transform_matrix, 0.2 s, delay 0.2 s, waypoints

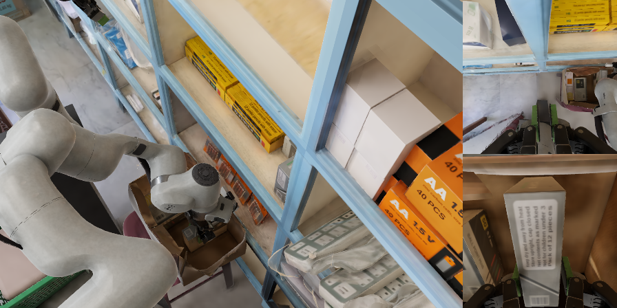R 246 -71 -326, -14 -2 -99, 8 -100 1, 49. L 225 301 262, 37 4 -93, 11 -99 0, 17. Camera 98 -555 1050, 24 43 -87, 87 -49 0
right matrix: 0.987 0.079 -0.140 0.246 0.077 -0.997 -0.017 -0.071 -0.141 0.006 -0.990 -0.326; gripper: 0.049
left matrix: 0.923 0.106 0.371 0.225 0.100 -0.994 0.035 0.301 0.372 0.004 -0.928 0.262; gripper: 0.017

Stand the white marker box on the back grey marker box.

right matrix: 0.987 0.079 -0.140 0.246 0.078 -0.997 -0.014 -0.069 -0.141 0.003 -0.990 -0.322; gripper: 0.002
left matrix: 0.921 0.108 0.375 0.225 0.102 -0.994 0.036 0.301 0.377 0.005 -0.926 0.262
